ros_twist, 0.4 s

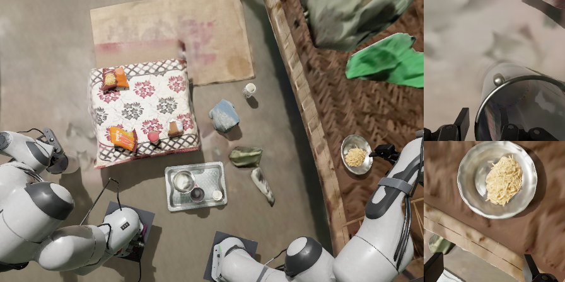R 536 -579 592, 0 0 -100, -52 -85 0, 85. L 212 682 143, -5 -4 -100, -66 -75 7, 36. Camera 289 115 1386, 17 -10 -98, 28 -95 15

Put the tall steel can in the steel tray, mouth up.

right_twist: {linear: {x: 0.000, y: 0.000, z: 0.000}, angular: {x: 0.00, y: 0.00, z: 0.00}}
right_gripper: {position: 0.086}
left_twist: {linear: {x: 0.000, y: -0.001, z: -0.001}, angular: {x: -0.01, y: 0.01, z: 0.00}}
left_gripper: {position: 0.000}
